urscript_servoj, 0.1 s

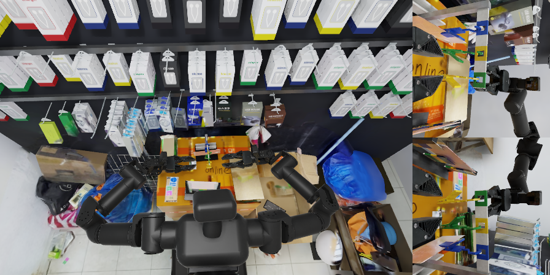R joints -35 -70 49 -111 -57 0 53, 394 -81 145, -1 97 -26, 100 1 -1, 32. L joints -16 73 -30 -124 56 8 -40, 379 87 148, 17 -95 -26, -98 -18 0, 30. Camera -81 25 1275, 48 -1 -88, -1 -100 0
servoj([-0.6190, -1.2194, 0.8475, -1.9393, -0.9913, 0.0077, 0.9313]) # right
rq_move(180) # right
servoj([-0.2832, 1.2702, -0.5169, -2.1581, 0.9697, 0.1367, -0.7022]) # left
rq_move(184) # left

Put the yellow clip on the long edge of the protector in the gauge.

servoj([-0.6173, -1.2155, 0.8489, -1.9671, -0.9778, 0.0123, 0.9265]) # right
rq_move(167) # right
rq_move(182) # left
